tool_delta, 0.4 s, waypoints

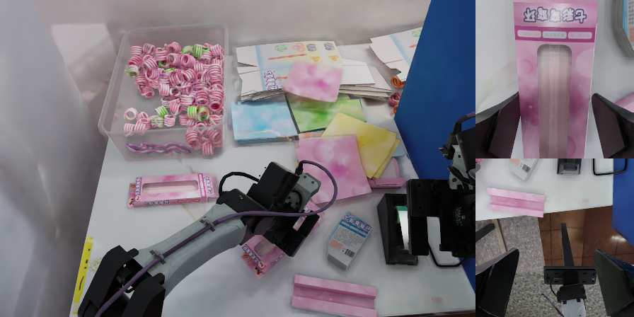R 265 552 254, 2 88 47, 100 1 -7, 87. L 43 796 406, 42 83 38, 70 -2 -72, 81. Camera 855, -6 79 61, 100 7 0

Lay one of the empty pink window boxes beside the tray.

R500500500 L501498520512506486494
